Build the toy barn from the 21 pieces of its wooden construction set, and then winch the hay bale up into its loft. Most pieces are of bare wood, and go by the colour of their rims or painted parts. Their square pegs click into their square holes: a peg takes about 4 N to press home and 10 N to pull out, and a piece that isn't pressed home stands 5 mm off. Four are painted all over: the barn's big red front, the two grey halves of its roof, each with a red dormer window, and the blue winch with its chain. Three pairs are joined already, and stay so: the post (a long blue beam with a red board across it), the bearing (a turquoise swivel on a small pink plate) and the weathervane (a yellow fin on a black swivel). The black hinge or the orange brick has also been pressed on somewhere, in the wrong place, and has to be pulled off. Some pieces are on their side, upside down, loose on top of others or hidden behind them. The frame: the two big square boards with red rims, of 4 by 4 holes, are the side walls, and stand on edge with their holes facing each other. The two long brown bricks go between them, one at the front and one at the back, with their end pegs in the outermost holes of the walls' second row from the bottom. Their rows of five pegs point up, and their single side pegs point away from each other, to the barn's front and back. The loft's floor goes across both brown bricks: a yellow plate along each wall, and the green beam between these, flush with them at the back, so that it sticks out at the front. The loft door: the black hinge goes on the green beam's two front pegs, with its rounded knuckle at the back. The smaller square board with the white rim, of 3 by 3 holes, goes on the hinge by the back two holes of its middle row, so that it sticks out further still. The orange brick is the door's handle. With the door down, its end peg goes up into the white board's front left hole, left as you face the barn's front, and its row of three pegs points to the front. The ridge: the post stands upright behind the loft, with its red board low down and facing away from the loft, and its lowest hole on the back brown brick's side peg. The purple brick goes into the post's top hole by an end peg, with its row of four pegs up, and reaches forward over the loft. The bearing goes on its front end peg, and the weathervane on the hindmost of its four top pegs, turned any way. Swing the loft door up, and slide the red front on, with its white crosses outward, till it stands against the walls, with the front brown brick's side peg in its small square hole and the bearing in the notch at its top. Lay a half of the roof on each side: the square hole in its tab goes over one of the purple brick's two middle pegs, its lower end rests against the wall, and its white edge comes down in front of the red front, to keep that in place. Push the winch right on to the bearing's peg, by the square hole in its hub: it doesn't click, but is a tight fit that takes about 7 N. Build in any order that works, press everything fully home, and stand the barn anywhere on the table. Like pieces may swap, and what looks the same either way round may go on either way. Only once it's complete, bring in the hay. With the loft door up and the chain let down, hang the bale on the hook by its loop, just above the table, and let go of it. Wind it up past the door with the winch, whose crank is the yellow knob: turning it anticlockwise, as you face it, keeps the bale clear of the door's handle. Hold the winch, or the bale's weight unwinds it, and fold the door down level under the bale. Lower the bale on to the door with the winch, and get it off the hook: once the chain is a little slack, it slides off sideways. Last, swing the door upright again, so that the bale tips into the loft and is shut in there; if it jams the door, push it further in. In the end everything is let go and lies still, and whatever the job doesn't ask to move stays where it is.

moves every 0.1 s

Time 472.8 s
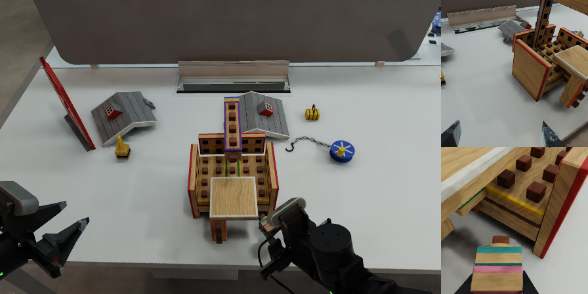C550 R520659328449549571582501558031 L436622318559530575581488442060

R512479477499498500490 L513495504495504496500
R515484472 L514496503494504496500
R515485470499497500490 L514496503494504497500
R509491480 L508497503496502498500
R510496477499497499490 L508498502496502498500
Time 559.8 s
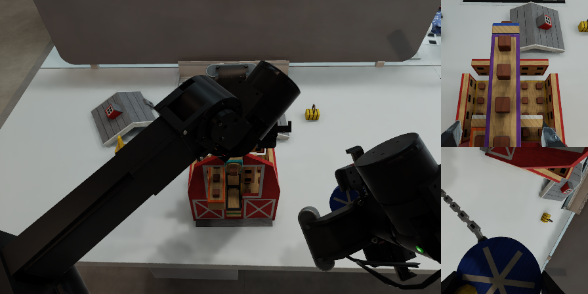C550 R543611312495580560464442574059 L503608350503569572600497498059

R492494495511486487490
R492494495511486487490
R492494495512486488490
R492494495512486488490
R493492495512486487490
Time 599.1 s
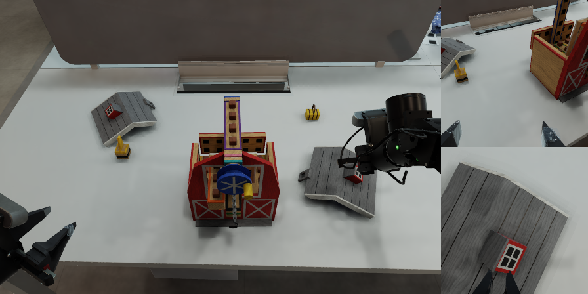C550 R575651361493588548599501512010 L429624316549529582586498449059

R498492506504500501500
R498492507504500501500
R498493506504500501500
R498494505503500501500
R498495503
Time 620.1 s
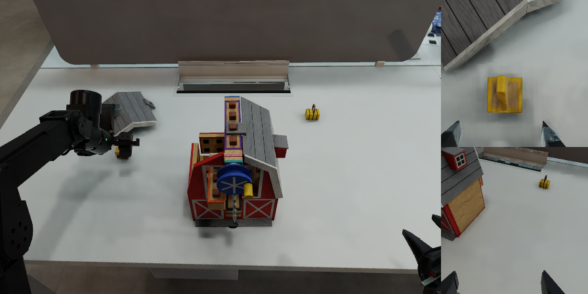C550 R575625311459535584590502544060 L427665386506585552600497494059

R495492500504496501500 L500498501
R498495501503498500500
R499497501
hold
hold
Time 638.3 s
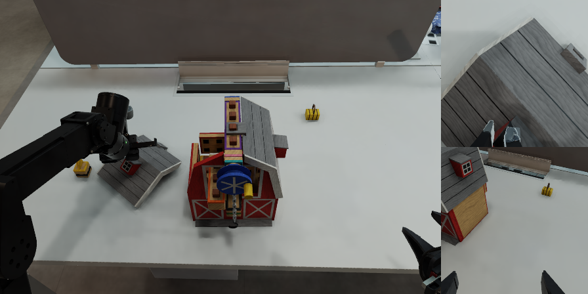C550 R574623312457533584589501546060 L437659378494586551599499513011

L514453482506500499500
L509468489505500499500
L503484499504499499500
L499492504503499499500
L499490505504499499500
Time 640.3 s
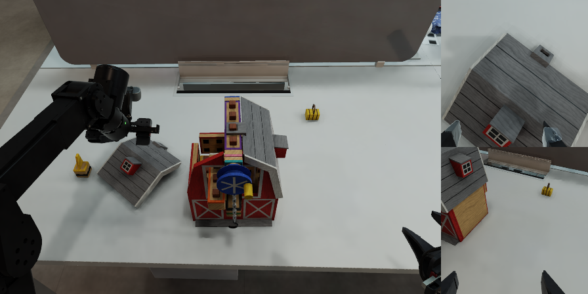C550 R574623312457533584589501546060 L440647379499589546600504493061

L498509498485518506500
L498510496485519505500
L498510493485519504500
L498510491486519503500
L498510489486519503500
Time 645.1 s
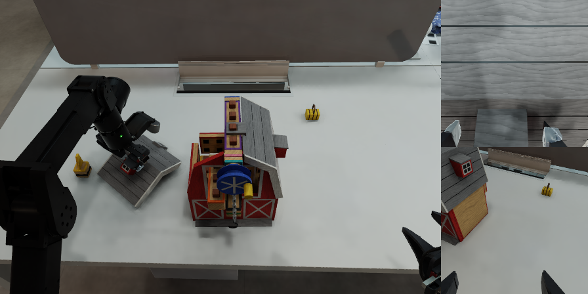C550 R574623312457533584589501546060 L438666373510599507577496436061

L500501499500501500460
L500501499500501500460
L500500500500500500460
L500499501501500500467
L500499501501500500467
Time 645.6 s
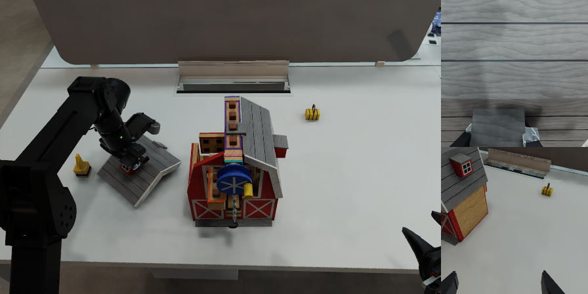C550 R574623312457533584589501546060 L438666373510599506577496436034

L500499501500500500467
hold
hold
L500503498
L500503498
L500503499
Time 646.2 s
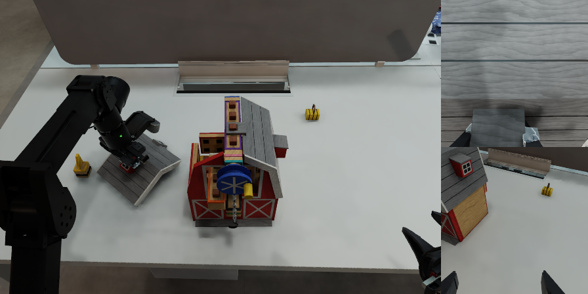C550 R574623312457533584589501546060 L438665373510599507577497436034

L500502499
hold
hold
hold
L501487501
L501474501
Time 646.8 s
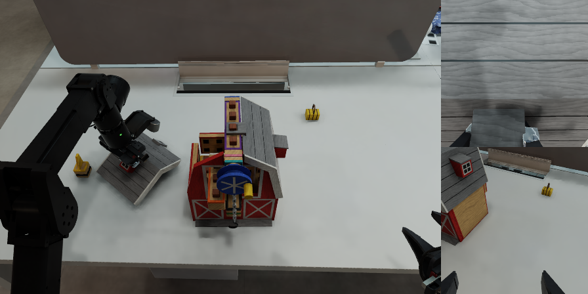C550 R574623312457533584589501546060 L438663374510599507577497436034

L504463500506502498490
L506460498510504496490
L511457497515506493490
L515456498518509491490
L521458494514513489490
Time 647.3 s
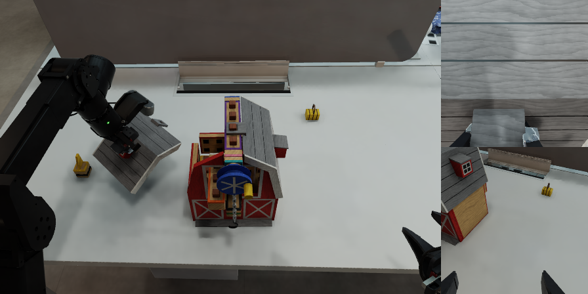C550 R574623312457533584589501546060 L442645371519596522572501430034

L525460491510516488490
L527461485507518487490
L527461481506519487490
L526458479506519487490
L526457478507519487490
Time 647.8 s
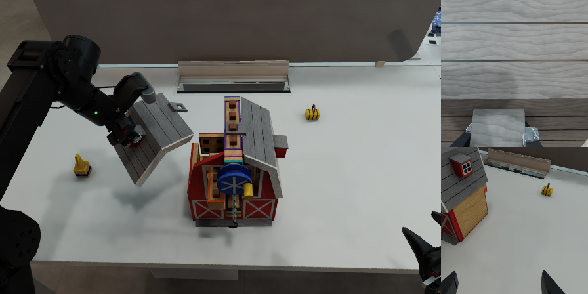C550 R574623312457533584589501546060 L452627364543588523551498414034

L526462480507518486490
L526467483508518486490
L526477490509518486490
L526483495509518486490
L525485497510517485490
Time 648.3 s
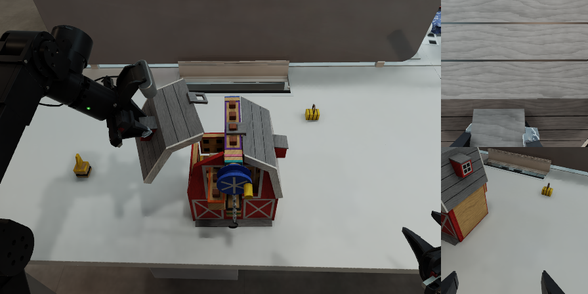C550 R574623312457533584589501546060 L462617358564575517526500404034

L525486498511517485490
L524484498512517485490
L524481497513517484490
L521493494503515484490
L518504492495512487490
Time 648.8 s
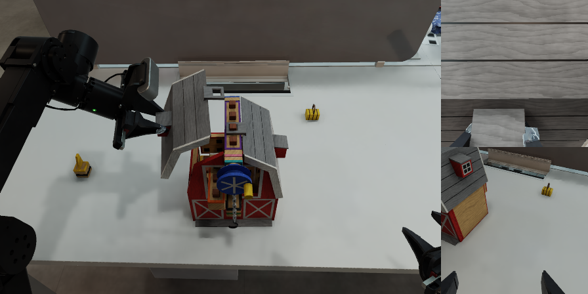C550 R574623312457533584589501546060 L471614357580559508505507400034

L513507493493508491490
L511506495496505494490
L511502498499503494490
L512503499499502495490
L510502500499502495490
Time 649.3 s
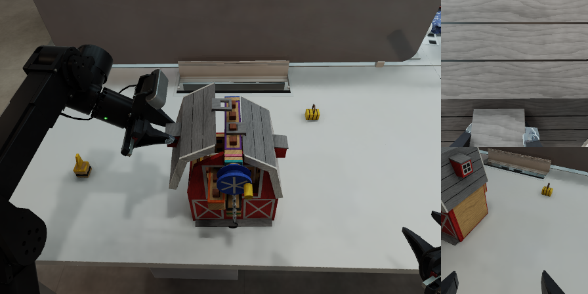C550 R574623312457533584589501546060 L475619355582557500500500400034

L509500500499501495490
L509501499499501495490
L508502500499501496490
L509500500499501495490
L507498500500501495490
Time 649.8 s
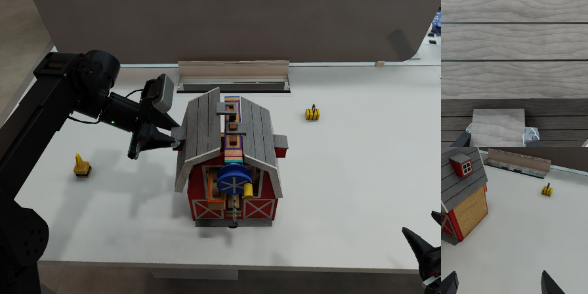C550 R574623312457533584589501546060 L477622356583556498499498400034

L505497499500501496490
L504494499500501496490
L504494499500501496490
L504494499500501496490
L504494499500501496490
L503495499500501497490
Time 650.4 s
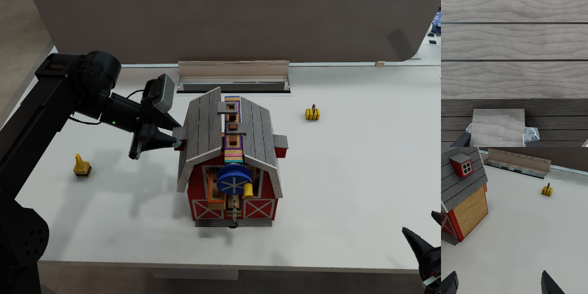C550 R574623312457533584589501546060 L478621355584554498499498400034

L502497499
hold
hold
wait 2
L501503501
L501506503
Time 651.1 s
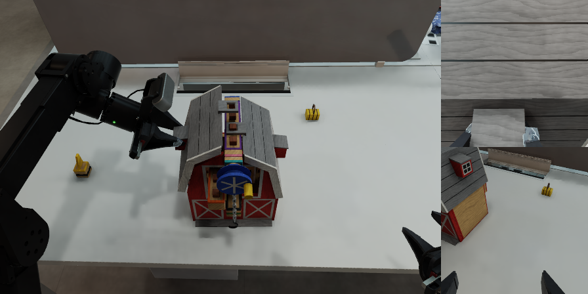C550 R574623312457533584589501546060 L478621355585553497498498400034

L501507504
L500508505
L500506504500501500490
L500504503
hold
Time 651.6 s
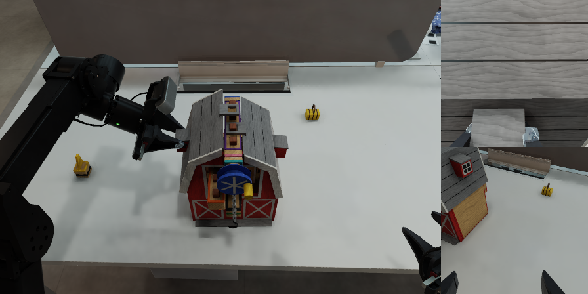C550 R574623312457533584589501546060 L479624357585553496498497400034

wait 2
L500502501
L500505501
L500507502
L500507503
L499504502
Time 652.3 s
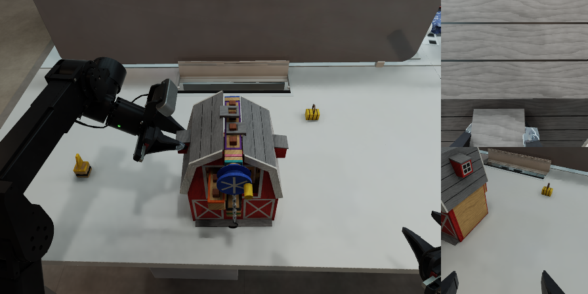C550 R574623312457533584589501546060 L479626357585553496497497400034

L498503501
L498503499
L499502498
L500501498
L501498499
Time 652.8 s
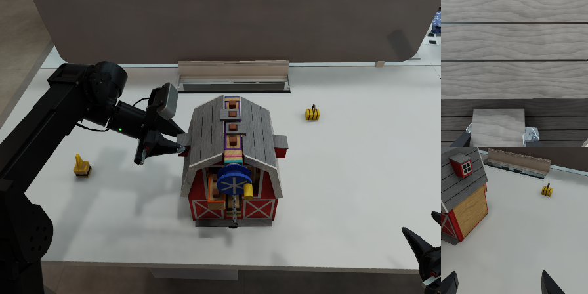C550 R574623312457533584589501546060 L479628356585553495497496400034

L501498500
L501498501
L500499502
L500499503
L499500502
L498502500
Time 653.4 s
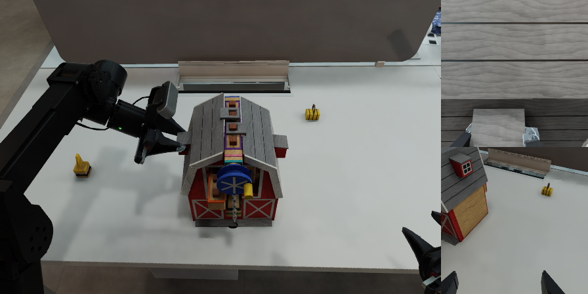C550 R574623312457533584589501546060 L479627357585552496497497400034

L498505500
L498504501
hold
hold
hold
hold
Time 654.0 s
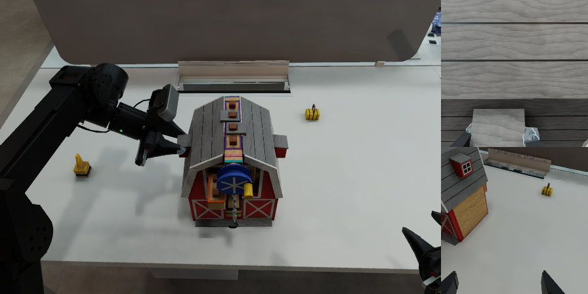C550 R574623312457533584589501546060 L479629357585552495497496400034

hold
hold
L500499500500499501514
L501500501500500500510
L493496502500500500507
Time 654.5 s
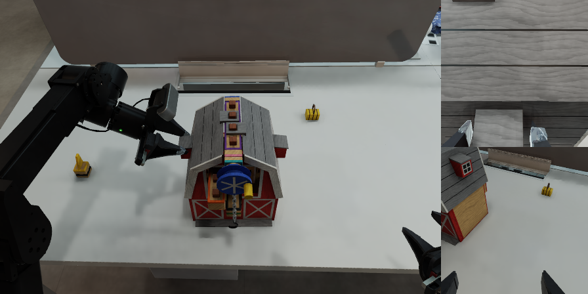C550 R574623312457533584589501546060 L479627357585552496497498400044

L486493502
L477498505498497501500
L473505509497494502500
L474516516498491504500
L476525520499488505500
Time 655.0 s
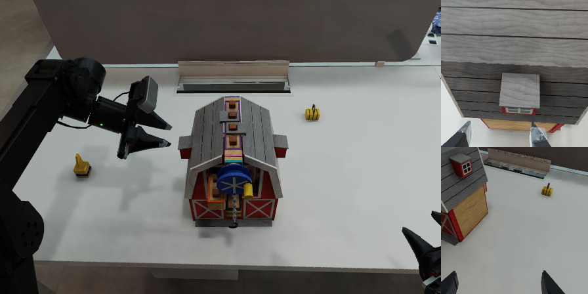C550 R574623312457533584589501546060 L469628361584553503505498400043

L479528522500488506500
L477524523501486506500
L475524523502485505500
L476522521501486505500
L475522521502484504500
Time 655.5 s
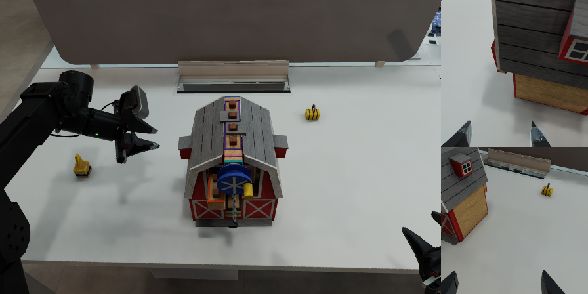C550 R574623312457533584589501546060 L459639370578558521525500403043

L473522519502483504500
L476517518502485503500
L474517517502484503500
L471519517503482502500
L476514514502486502500
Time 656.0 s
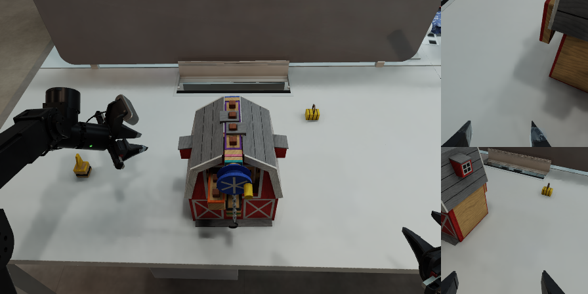C550 R574623312457533584589501546060 L448648377570560540547504412043

L473513513503484501500
L469514512504482501500
L464516512504479500500
L462513511505477500500
L464510508506477498500
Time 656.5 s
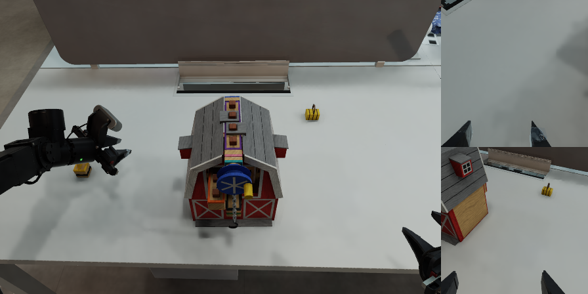C550 R574623312457533584589501546060 L435655380556556560570507429043

L464507506507478498500
L464505503507478497500
L464503500508478497500
L465500497509479496500
L465498494509479495500
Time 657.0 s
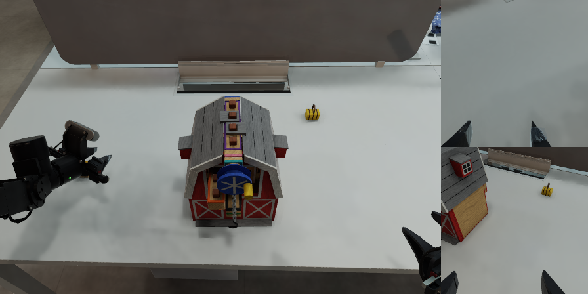C550 R574623312457533584589501546060 L420658378538546580589507454043

L466495491509479494500
L468494489510479494500
L470498488510481494500
L474501489510484495500
L478502490508486496500
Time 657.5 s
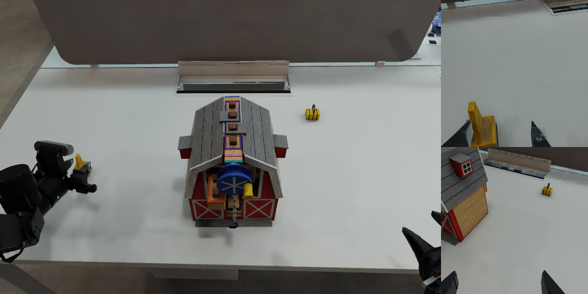C550 R574623312457533584589501546060 L409658372519533593598502479043

L486501496505491498500
L489505499504493498500
L490509499503493498500
L489511498503493498500
L489508499503493499500
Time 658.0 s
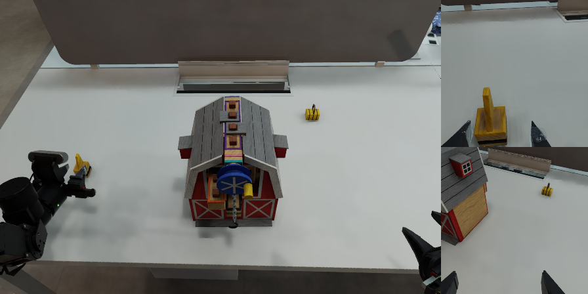C550 R574623312457533584589501546060 L406661370513527595599500486043

L490507499503493499500
L491508498502494499500
L491508498502494499500
L491507498502494499500
L492504499502495499500
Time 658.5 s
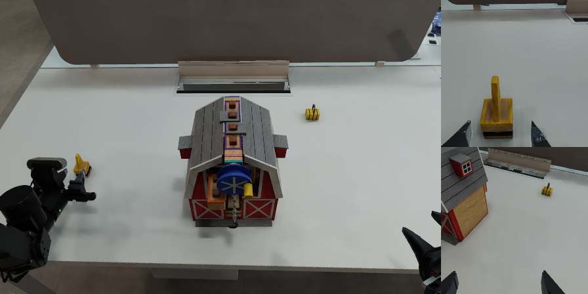C550 R574623312457533584589501546060 L404663370509524597600498491043

L493502500501496500500
L494502501500497500500
L495503500500497500500
L495503500
L495503500
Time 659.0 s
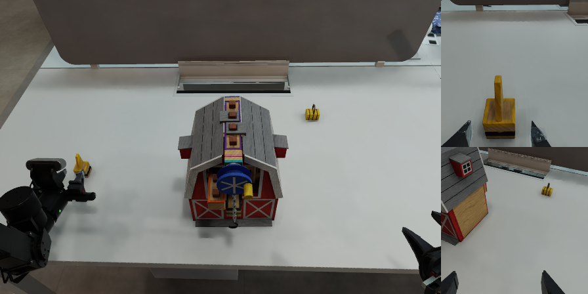C550 R574623312457533584589501546060 L404663370508523597600498492043

L496502500
L497501500
hold
hold
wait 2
L500503510500500500494
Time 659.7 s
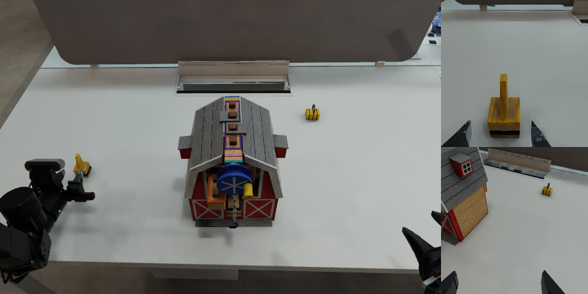C550 R574623312457533584589501546060 L403664370506523597600498494042

L501505518500500500494
L501505519
L502504511
L501505508
L502505509
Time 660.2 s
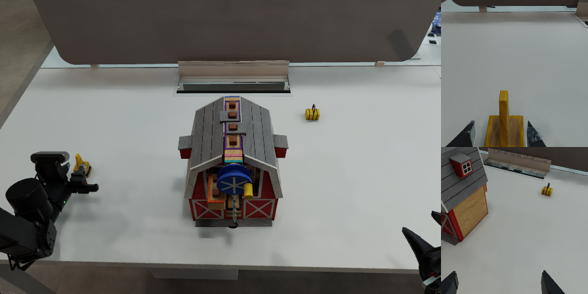C550 R574623312457533584589501546060 L402666377506522597600498494038

L502504509
L501504508
L502504508
L502504507499499500500
L502503507
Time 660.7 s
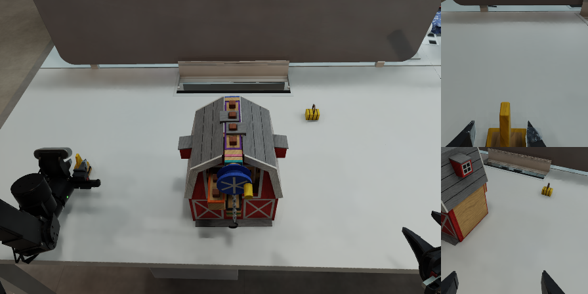C550 R574623312457533584589501546060 L402667381505523597600499495038

L501503506
L501502503
L501502501
L501502500
L501502500
L502502500
L502502500
hold
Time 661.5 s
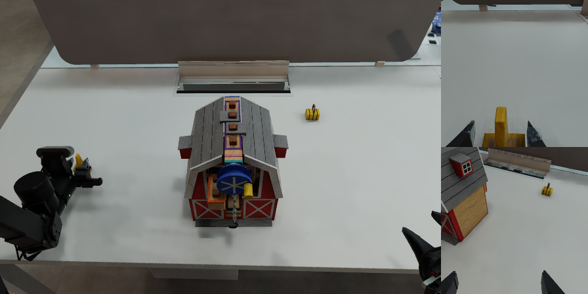C550 R574623312457533584589501546060 L403667382505523597600499495038

hold
L500500500499500500462
L500500500499500500462
L500499500500500500478
hold
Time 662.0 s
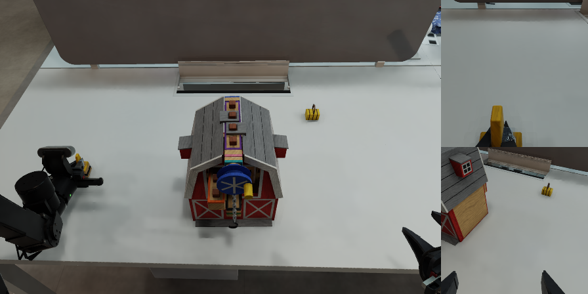C550 R574623312457533584589501546060 L403668382505524597600498495005

L500499500500500500496
L500499500500500500495
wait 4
L503487502
L506474505
L516463513500499500495
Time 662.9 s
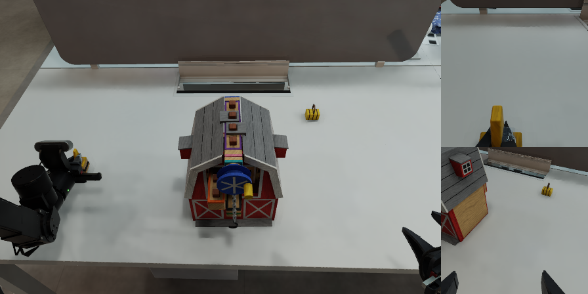C550 R574623312457533584589501546060 L404661383504524597600499496005

L527462519
L538467522498500498495
L542472522497499498495
L545473518497499498495
L546470515497499499495
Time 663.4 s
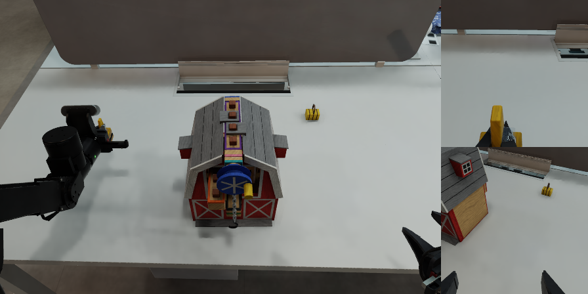C550 R574623312457533584589501546060 L425645393506526596600497495005

L545468510
L545467506
L545466502499498499495
L545465499
L543464494
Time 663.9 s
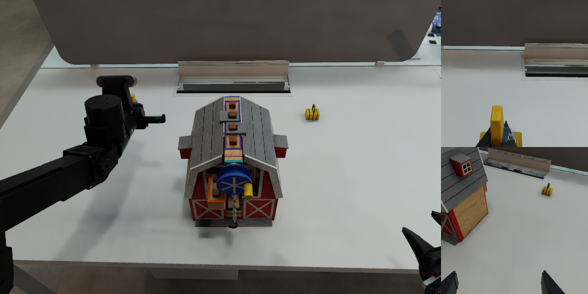C550 R574623312457533584589501546060 L448629394506528596600497495005

L543463490
L541462486
L540462483
L537462479
L535462476500497500495
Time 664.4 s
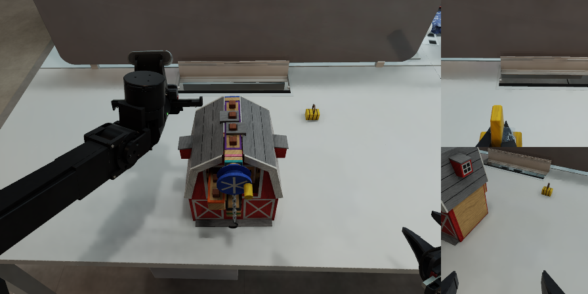C550 R574623312457533584589501546060 L469611386505528596600497495005

L533462472
L530462470501498500495
L530463470
L531463471502498500495
L533479484
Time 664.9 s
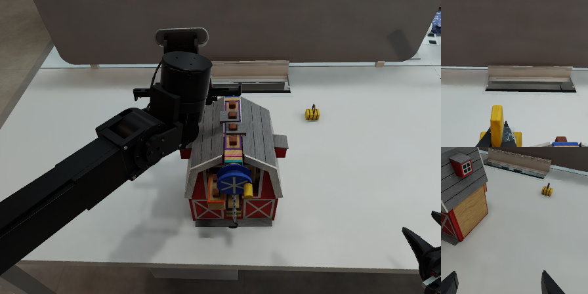C550 R574623312457533584589501546060 L487592372505525597600497496005

L532495498
L528507506
L520506505500498501495
L514504504
L510506504
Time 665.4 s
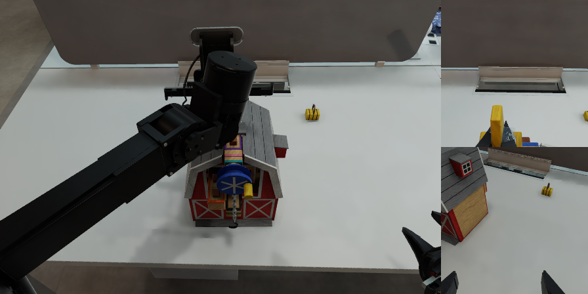C550 R574623312457533584589501546060 L498594373503525597600499497005

L510507504
L508505504
L507503504
L506502504
L506502503
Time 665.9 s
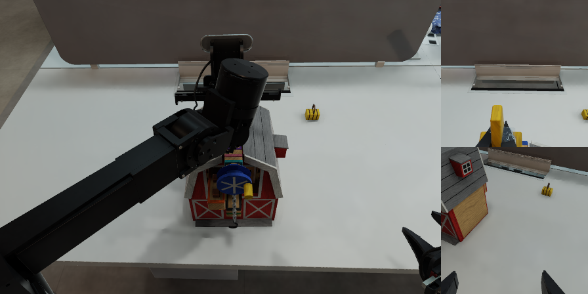C550 R574623312457533584589501546060 L501598374503525597600499497005

L506503503
L505502503
L503499502
L501497502
L501497502
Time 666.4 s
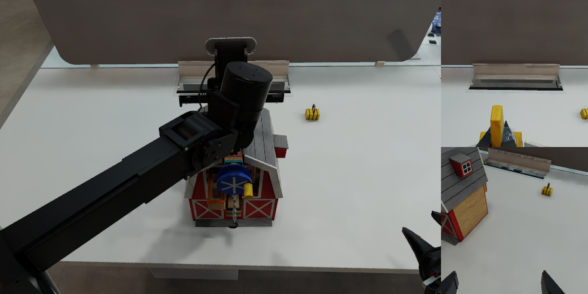C550 R574623312457533584589501546060 L502599375503525597600499497005

L501498502
L501498502
hold
hold
hold
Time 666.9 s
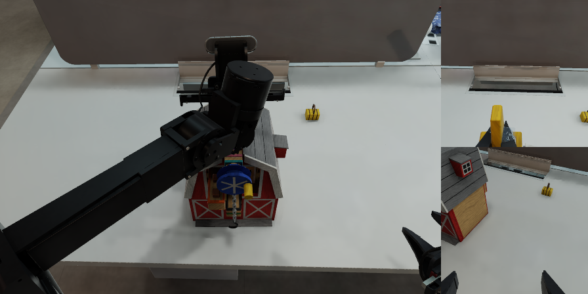C550 R574623312457533584589501546060 L503598375503524597600498498005

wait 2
L501503499501501500495
L502505498
L501505497
L500500497
L499498498
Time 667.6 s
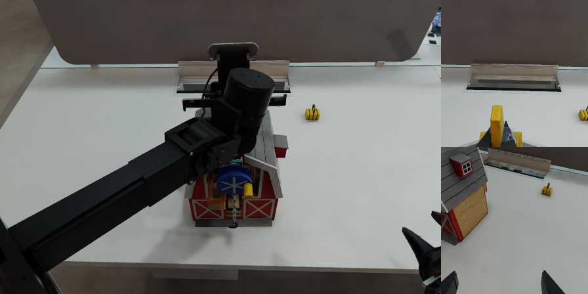C550 R574623312457533584589501546060 L504601375503524597600498497005

L498497499
L498497499
L498497498
L499498499
hold
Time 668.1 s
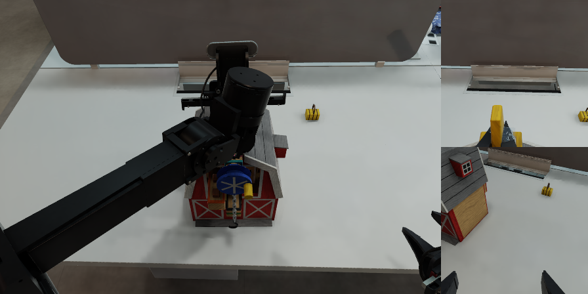C550 R574623312457533584589501546060 L503600375504523597600498497005

hold
hold
L500503500
L500506500
L500505500
L501503500
